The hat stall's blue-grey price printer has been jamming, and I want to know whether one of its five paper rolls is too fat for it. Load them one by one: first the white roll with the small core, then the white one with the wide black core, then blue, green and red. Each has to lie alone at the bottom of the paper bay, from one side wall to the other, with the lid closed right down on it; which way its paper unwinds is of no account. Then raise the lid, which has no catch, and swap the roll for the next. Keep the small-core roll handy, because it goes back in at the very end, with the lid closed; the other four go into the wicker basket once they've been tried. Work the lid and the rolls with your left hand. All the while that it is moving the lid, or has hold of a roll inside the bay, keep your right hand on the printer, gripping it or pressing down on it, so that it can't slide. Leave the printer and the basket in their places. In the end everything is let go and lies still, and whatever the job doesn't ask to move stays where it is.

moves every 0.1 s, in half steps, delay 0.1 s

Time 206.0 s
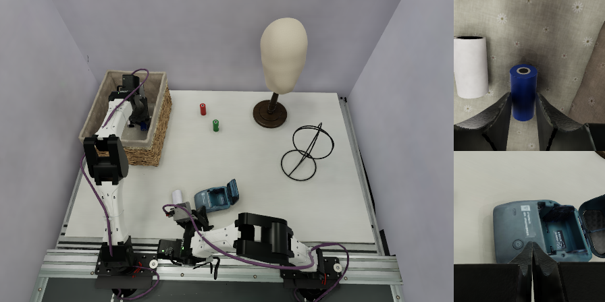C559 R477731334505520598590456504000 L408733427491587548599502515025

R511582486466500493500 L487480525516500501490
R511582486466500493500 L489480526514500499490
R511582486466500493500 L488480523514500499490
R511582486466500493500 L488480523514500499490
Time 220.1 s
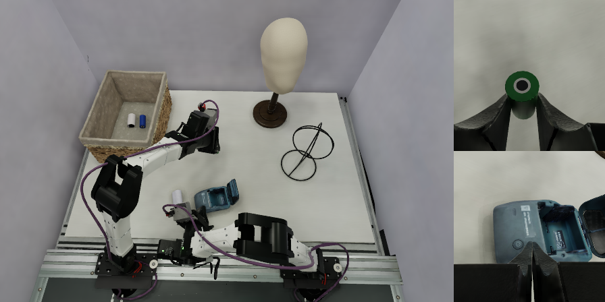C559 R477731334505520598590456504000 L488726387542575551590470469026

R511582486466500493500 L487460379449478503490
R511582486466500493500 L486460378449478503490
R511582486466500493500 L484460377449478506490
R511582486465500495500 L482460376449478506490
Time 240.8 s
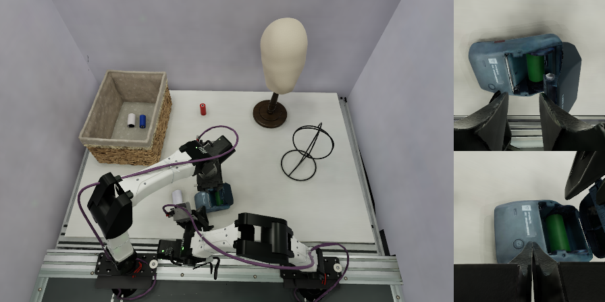C559 R477731334505520598590456504000 L489721345505596527599492510032

R513582487466500493500 L548528506503478514500
R513582487466500493500 L513530498498484515500
R513582487466500493500 L486532489495488516500
R513582487466500493500 L467538482493490515500
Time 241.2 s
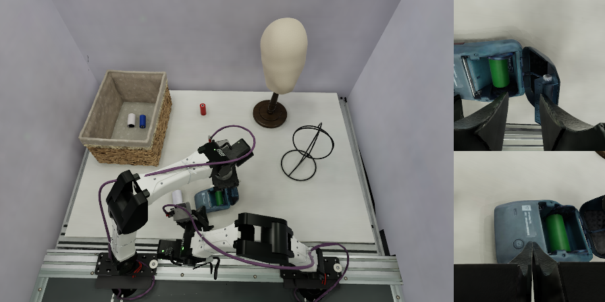C559 R477731334505520598590456504000 L497721347504595531598490516032

R513582487466500493500 L460542478494492513500
R513582487466500493500 L453546473495494511500
R513582487466500493500 L454540476496494510500
R513582487466500493500 L466524486500494504500
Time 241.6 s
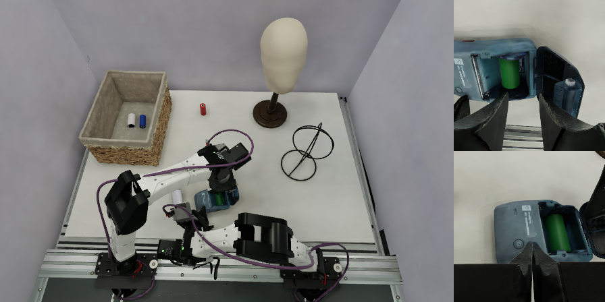C559 R477731334505520598590456504000 L493725344501596529598494517032

R513582487466500493500 L478522494502494501500
R513582487466500493500 L482530496503494499500
R513582487466500493500 L483538494503494499500
R513582487466500493500 L485538493503494499500
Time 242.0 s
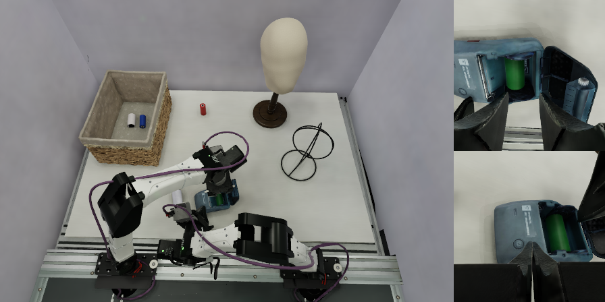C559 R477731334505520598590456504000 L492726344504595531598491517032

R513582487466500493500 L489532495503494499500
R513582487466500493500 L489524495
R513582487466500493500 L487520494
R513582487466500493500 L485518493500494504500
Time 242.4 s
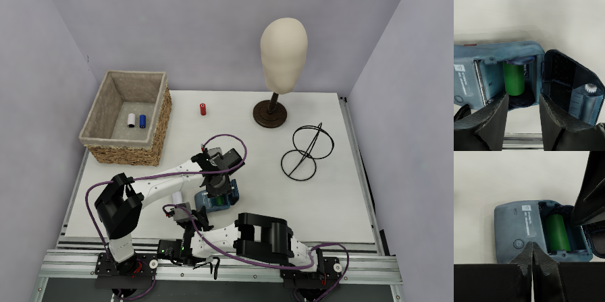C559 R477731334505520598590456504000 L493728344506594533598487517032

R513582487466500493500 L484520492499494506500
R513582487466500493500 L480522490497494508500
R513582487466500493500 L482518491496496507500
R513582487466500493500 L488512493
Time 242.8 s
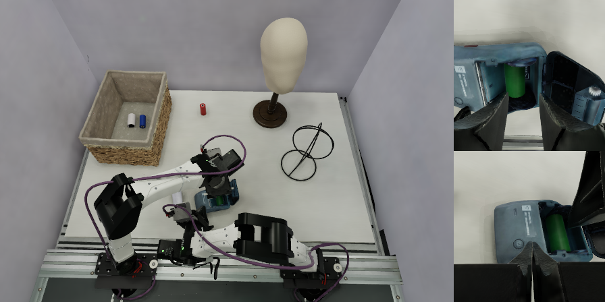C559 R477731334505520598590456504000 L491730344505594533598489518032

R513582487466500493500 L493506496
R513582487466500493500 L495504497
R513582487466500493500 L495504497
R513582487466500493500 L497502498
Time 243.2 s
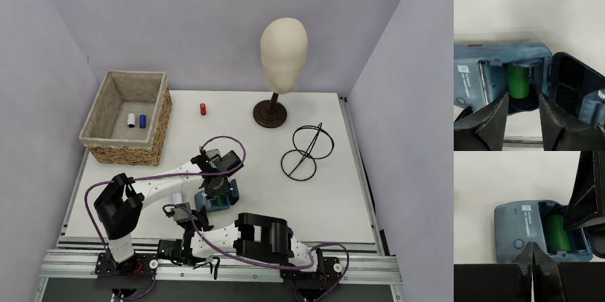C559 R477731334505520598590456504000 L491730343504594533598489519032

R513582487466500493500 L497502498
R513582487466500493500 L497502498
R513582487466500493500
R513582487466500493500
R513582487466500493500
R513582487466500493500 L498514499498500503500
R513582487466500493500 L497526498496500507500
R513582487466500493500 L497526498496500507500
R513582487466500493500 L495536497495500509500
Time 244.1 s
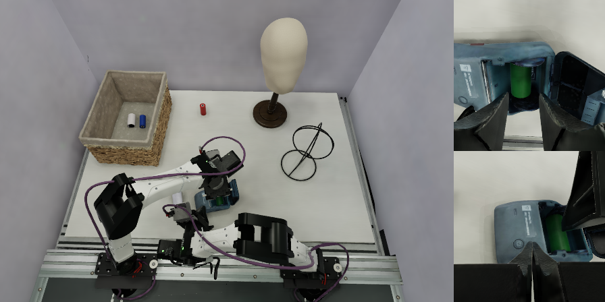C559 R477731334505520598590456504000 L490730343503595532598490519032

R513582487466500493500 L495540497494500510500
R513582487466500493500 L493542496494500510500
R513582487466500493500 L495540497494500510500
R513582487466500493500 L498536496496500507500
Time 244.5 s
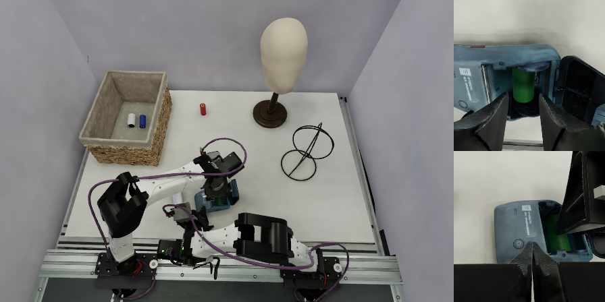C559 R477731334505520598590456504000 L490733343501595530598493519032

R513582487466500493500 L501536498497500505500
R513582487466500493500 L504536500
R513582487466500493500 L508534503
R513582487466500493500 L508530503
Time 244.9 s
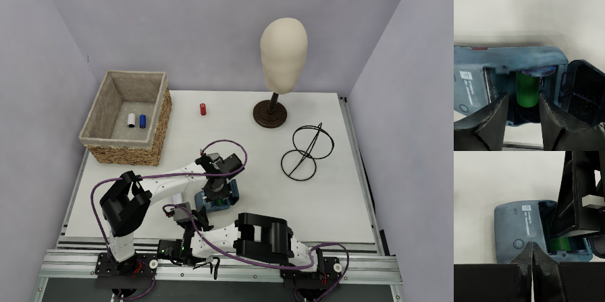C559 R477731334505520598590456504000 L489736342499596529598495519032

R513582487466500493500 L508524503
R513582487466500493500 L506520501
R513582487466500493500 L506520501
R513582487466500493500 L506520501
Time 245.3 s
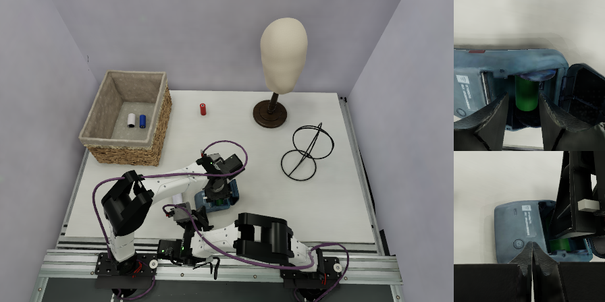C559 R477731334505520598590456504000 L490737343499596529598495519032

R513582487466500493500 L504518500
R513582487466500493500 L504512498
R513582487466500493500 L504504498
R513582487466500493500
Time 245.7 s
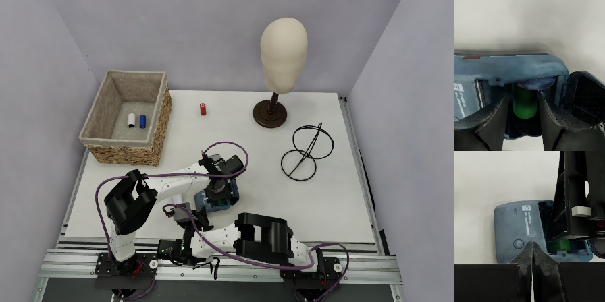C559 R477731334505520598590456504000 L490739343498596529598496520032

R513582487466500493500
R513582487466500493500
R513582487466500493500 L498500499500500500478
R513582487466500493500 L498500499500500500478
R513582487466500493500 L498500499500500500484
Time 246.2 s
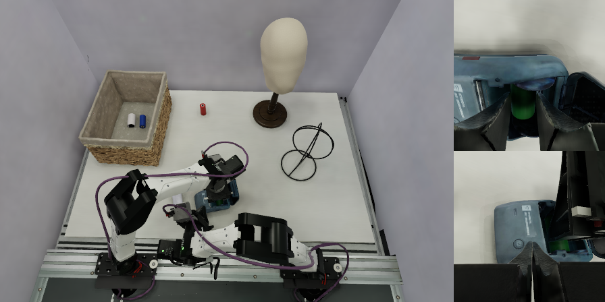C559 R477731334505520598590456504000 L490739343498596529598495520026

R513582487466500493500 L498500499500500500486
R513582487466500493500 L498500499500500500486
R513582487466500493500 L498500499500500500486
R513582487466500493500 L496470500
R513582487466500493500 L494440499
R513582487466500493500 L485402498
R513582487466500493500 L482364498
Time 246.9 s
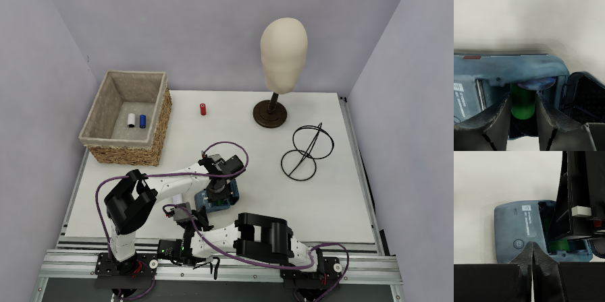C559 R477731334505520598590456504000 L489738342496596527598499520025

R513582487466500493500 L472346515505504496490
R513582487466500493500 L459346529505508496490
R513582487466500493500 L439374542504508500490
R513582487466500493500 L427400546502510504490
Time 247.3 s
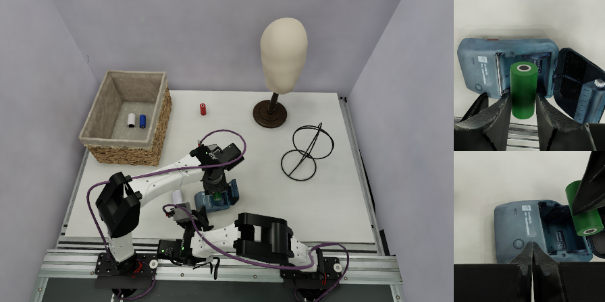C559 R477731334505520598590456504000 L486720346498595530598496520025

R513582487466500493500 L424418543502512504490
R513582487466500493500 L429418546503514502490
R513582487466500493500 L436412547507514497490
R513582487466500493500 L440408552508514495490
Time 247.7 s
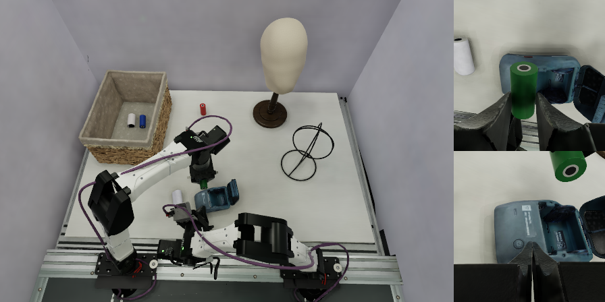C559 R477731334505520598590456504000 L475715353493596528598501519025

R513582487466500493500 L439410549510514495490
R513582487466500493500 L440412548509514494490
R513582487466500493500 L441414546509514494490
R513582487466500493500 L441412546509514494490
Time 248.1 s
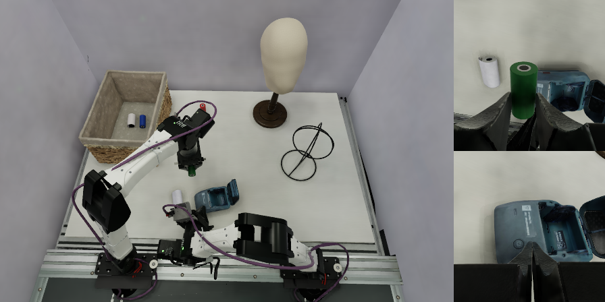C559 R477731334505520598590456504000 L464707362492595531598502518025

R513582487466500493500 L443412547509514494490
R513582487466500493500 L441418546509516494490
R513582487466500493500 L441426546508516495490
R513582487466500493500 L441436546507516497490
